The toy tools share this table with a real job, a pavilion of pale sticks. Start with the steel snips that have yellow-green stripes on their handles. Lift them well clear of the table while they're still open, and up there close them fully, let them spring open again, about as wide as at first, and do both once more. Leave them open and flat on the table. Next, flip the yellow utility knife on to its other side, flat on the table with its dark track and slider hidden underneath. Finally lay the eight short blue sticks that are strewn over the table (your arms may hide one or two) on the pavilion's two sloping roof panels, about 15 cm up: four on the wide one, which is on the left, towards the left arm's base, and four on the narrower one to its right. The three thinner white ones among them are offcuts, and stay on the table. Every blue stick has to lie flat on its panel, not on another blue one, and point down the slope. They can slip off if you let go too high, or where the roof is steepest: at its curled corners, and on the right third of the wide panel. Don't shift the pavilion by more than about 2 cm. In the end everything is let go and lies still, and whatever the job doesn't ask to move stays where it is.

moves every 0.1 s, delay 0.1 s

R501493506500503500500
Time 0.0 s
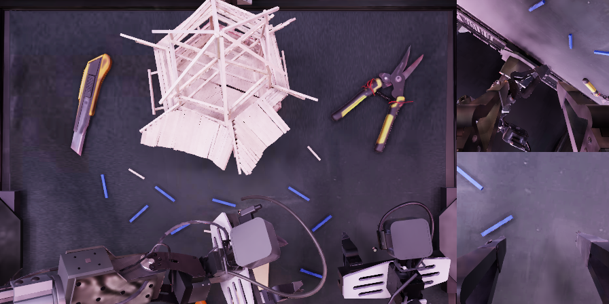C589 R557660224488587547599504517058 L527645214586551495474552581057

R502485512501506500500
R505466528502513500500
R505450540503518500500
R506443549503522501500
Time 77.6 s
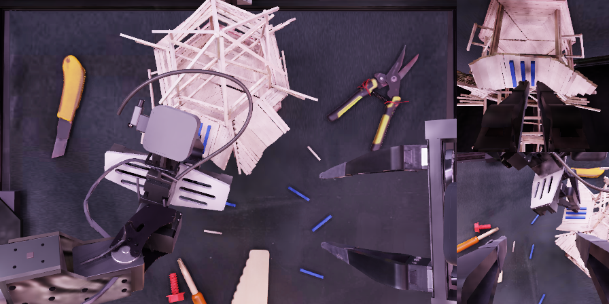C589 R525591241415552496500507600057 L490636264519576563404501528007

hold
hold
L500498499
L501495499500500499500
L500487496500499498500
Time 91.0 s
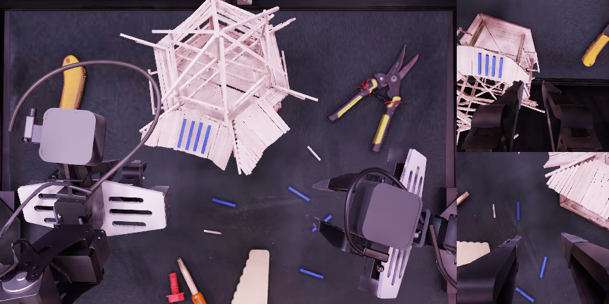C589 R529622240432572513528509596031 L467623253505590544400507499030

R512578498499513482500 L427509514470461495517
R512576498498513483500 L438519526473464494507
R512575498498512483500 L448523530475467492500
R510567498499509487500 L465519524482476493500
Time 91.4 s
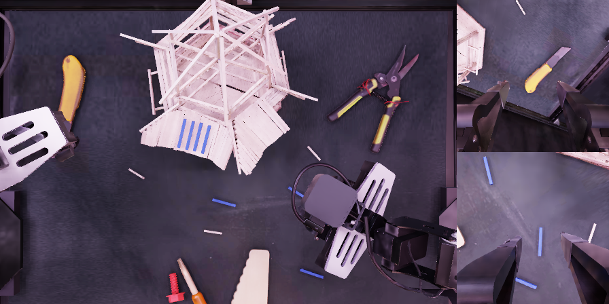C589 R532653239455587521549504587031 L440627260500600510415505448056

R508559498499506490500 L478515517487483495500
R506547499500502495500 L493509506493493497500
R505538499 L499506501496498499500
R504527499 L502504499
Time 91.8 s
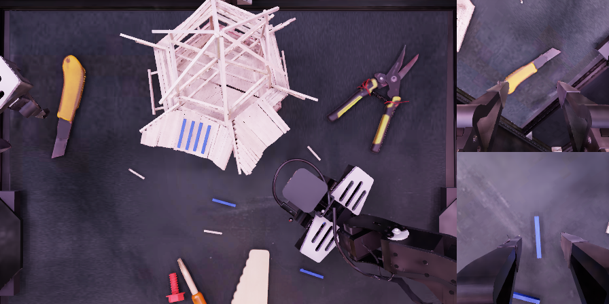C589 R533669238463590523556502583031 L434629265504600501424504435056

R503520499501497499500 L502504498
R503513499501497499500 L502504499
R504509500 L502504499
R504505500 L501503499
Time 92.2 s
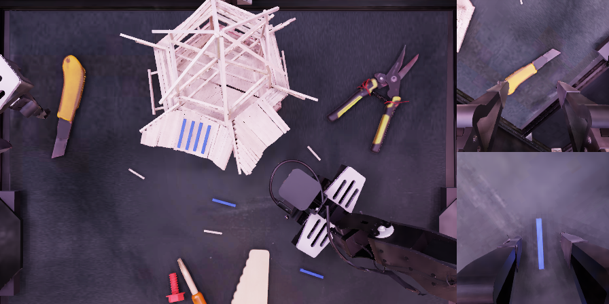C589 R533676238463590523554502584031 L434630265504600500424503435056

R506504500 L501502499
R507504500
R507504500
R506504500
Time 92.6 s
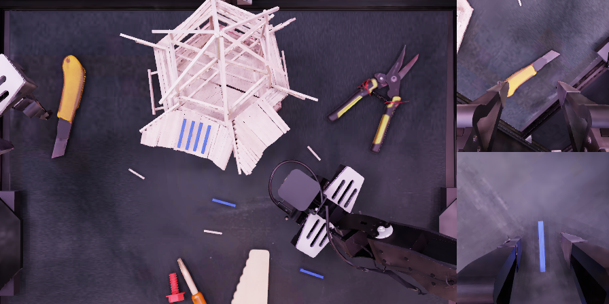C589 R532676238462590523554502584031 L434630265504600499424502435056

R506503500
R506503500
R506503500
R505503500
R505503500
R505503500
R505503500
R505503500
R505503500
R505503500
R505503500500501498475
R505503500500500498475
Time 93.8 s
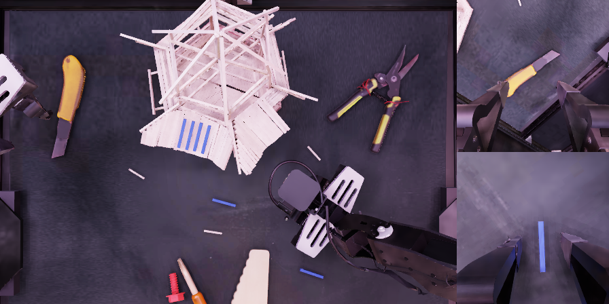C589 R532676238461590522553502585025 L434630265504600499424502435056

R505502501500500498486
R506503503
R506503504
R506503504
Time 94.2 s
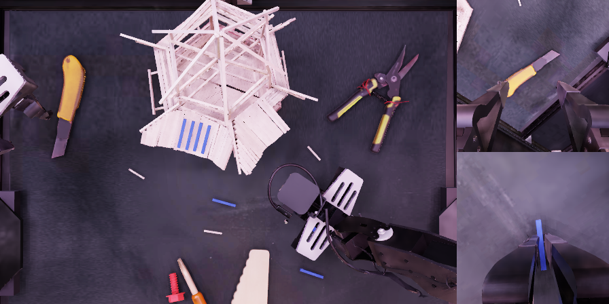C589 R532676237461590522552502585003 L434631264504600499424502435056

R506503504
R504500504501501499500
R502498504
R499490505501501501500
R495483504
R492469506501502504500
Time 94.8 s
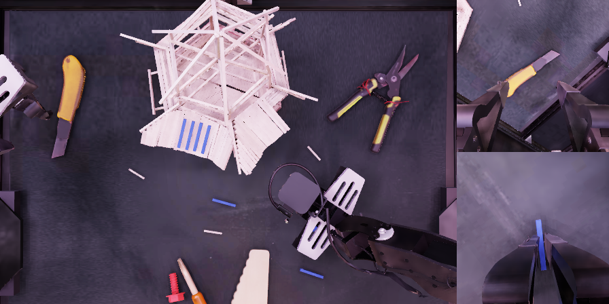C589 R533676238463590523553500585003 L434631264504600499424502435056

R488456506501502506500
R488439514503505508500
R489426521504507508500
R488418527505509509500
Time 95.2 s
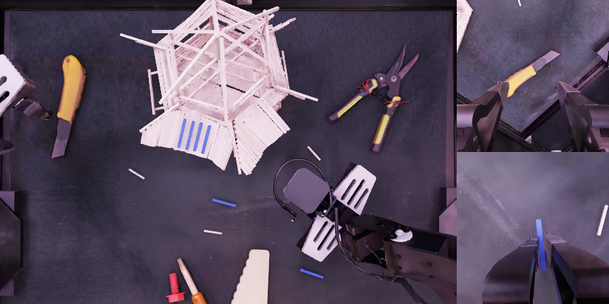C589 R533663241463589526555499583003 L434631264504600499424502435056

R487415530506510510500
R483420533506510511500
R480425534507509512500
R474447540507508511500
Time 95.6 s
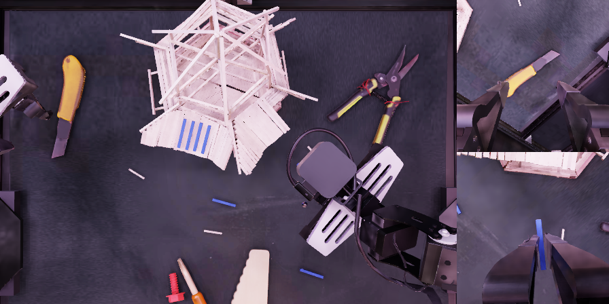C589 R530637252459584537566499575003 L434631264504600499424502435056

R469466546507506511500
R469487543506505509500
R470498538505504507500
R478500523503502506500
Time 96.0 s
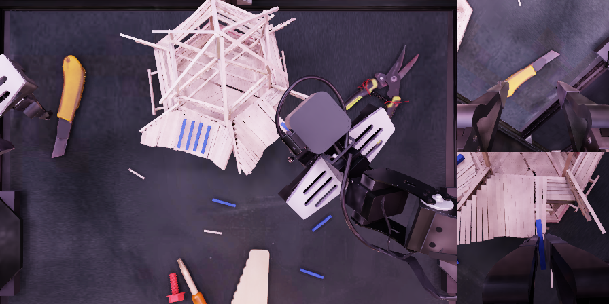C589 R523633265457579544571499571002 L434631264504600499424502435056

R484498513502500505500
R489491506502500505500
R491489504502500504500
R492487502502500504500
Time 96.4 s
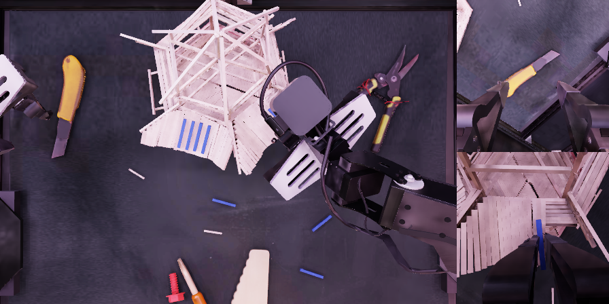C589 R519637269457578546572499570002 L434631264504600499424502435056

R492487502501499504500
R493487502501500504500
R493487501501500504500
R494488501501499503500
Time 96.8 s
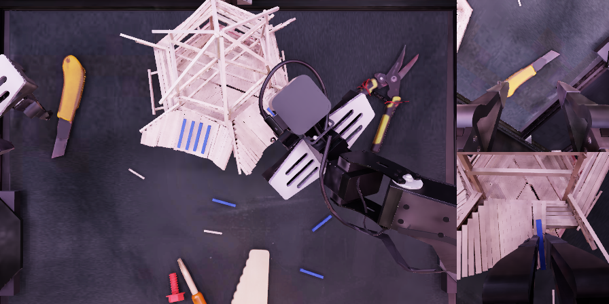C589 R519636269456577546572499570002 L434631264504600499424502435056

R496491500
R498494500
R499495500
R500497500
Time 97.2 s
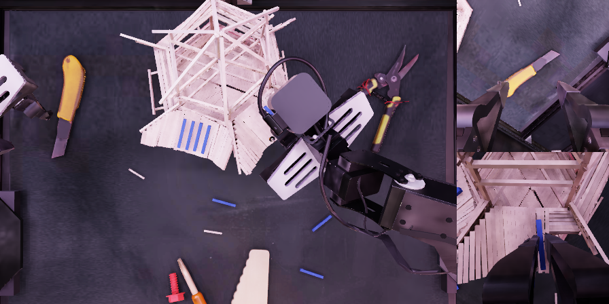C589 R518634269454576546572501570002 L434631264504600499424502435056

hold
hold
hold
hold
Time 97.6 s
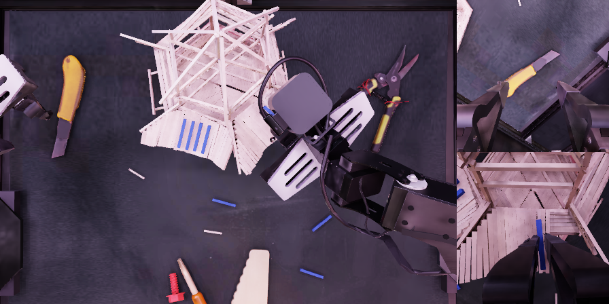C589 R518634269454576546571501570002 L434631264504600499424502435056

R500502501
R500504502
R499507503500501501500
R499512504
R500515503500502499500
R502516502
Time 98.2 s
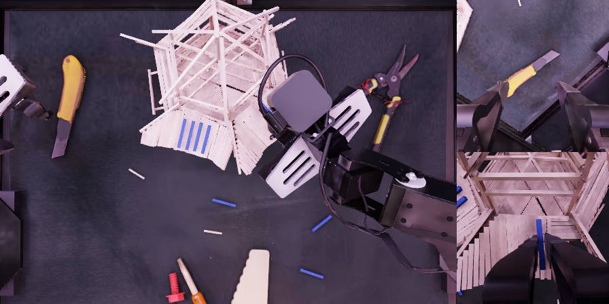C589 R516633270452574547572502570002 L434631264504600499424502435056

R503514500
R503513499
R504512499
R504511498
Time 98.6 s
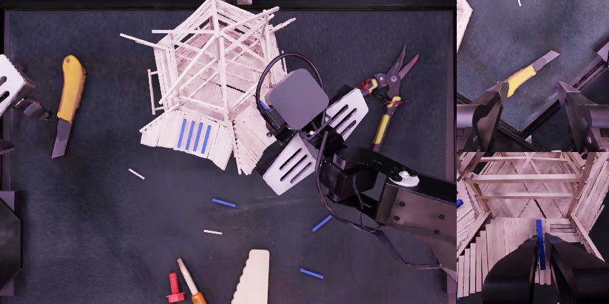C589 R516634271453574548572502569002 L434631264504600499424502435056

R504511498
R504511499
R503509499499500498507
R502505499499500499507
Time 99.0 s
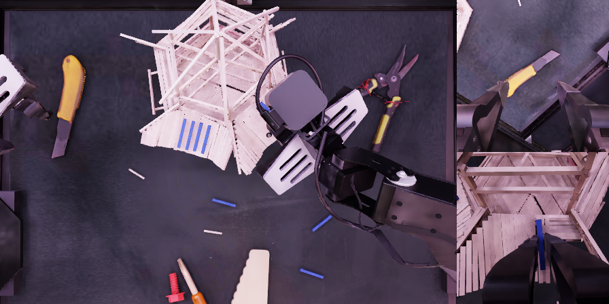C589 R517636271454575548572501569003 L434631264504600499424502435056

R501502500499500500505
hold
hold
hold
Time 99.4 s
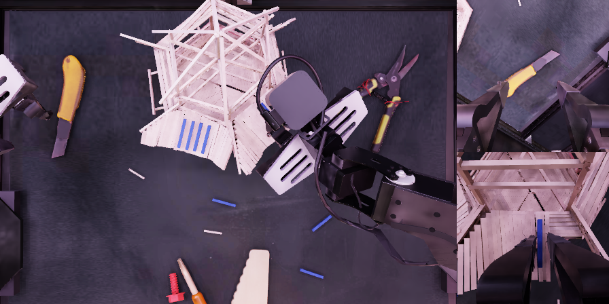C589 R517637270454575547573502569007 L434631264504600499424502435056

R500497500
R499494500501500501500
R499485499
R499477498501500503500
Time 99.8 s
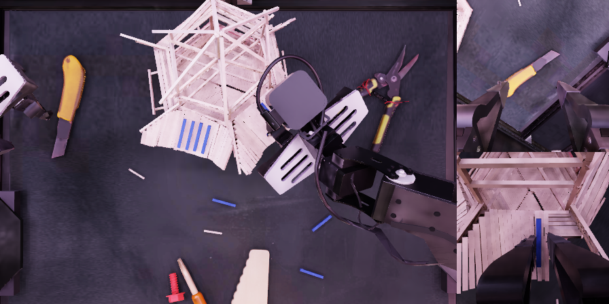C589 R517637271455576547573501569007 L434631264504600499424502435056

R506472487500493502523
R511471478499486500522
R522481462497474497513
R531494450495465494500
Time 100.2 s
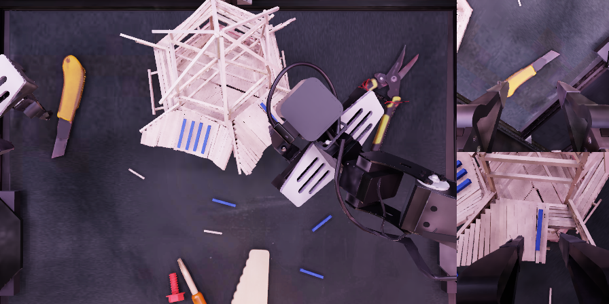C589 R520630266450576541563499578028 L434631264504600499424502435056

R532513447494460493500
R529528447494459493500
R525540451494461493500
R523544454495462493500
